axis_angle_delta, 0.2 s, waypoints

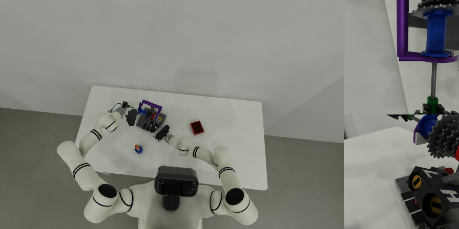R 416 116 28, 49 56 -67, 74 -67 0, 0. L 536 297 148, 66 -3 -75, -72 27 -64, 16. Camera 19 3 1282, 38 0 -92, 3 -100 1

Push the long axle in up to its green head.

right position: 0.0 -0.7 -0.5; rotation: -0.83 0.35 -0.43 1.2
left position: -0.2 -0.7 0.0; rotation: 0.10 -0.10 -0.99 0.1; gripper: 1.0
